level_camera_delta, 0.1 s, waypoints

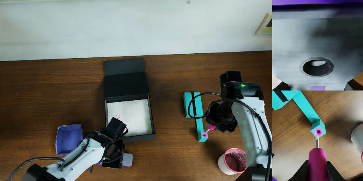R 266 772 269, -4 100 -2, 80 2 -60, 21. L -76 908 179, 23 97 -2, 13 -1 99, 44. Camera 941, -1 88 47, 100 1 0

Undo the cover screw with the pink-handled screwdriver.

R500500500500500501487 L497508492496498500489
